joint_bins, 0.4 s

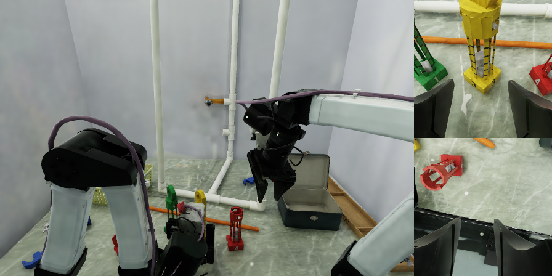R joints 43 71 71 -70 9 30, 175 -151 185, 35 11 -93, 21 -98 -4, 37. L joints -90 109 22 64 -78 -22, 171 31 50, 98 -16 -8, -16 -99 0, 64. Camera -321 -11 520, 94 3 -35, 3 -100 0

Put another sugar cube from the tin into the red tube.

94 113 104 139 127 116 108 125 120 128 114 128 121 183
